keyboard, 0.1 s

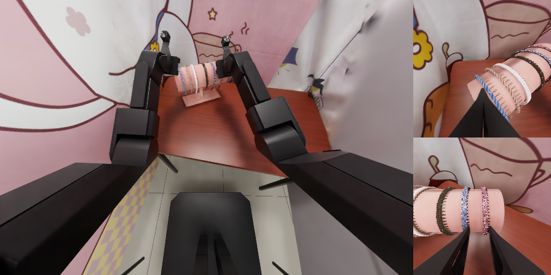R 70 332 571, -26 64 73, 95 1 33, 35. L -150 310 566, 20 56 80, 97 1 -25, 0. Base. Camera 522, 0 87 50, 100 0 0

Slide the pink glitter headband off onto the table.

R> f1 w1 x1
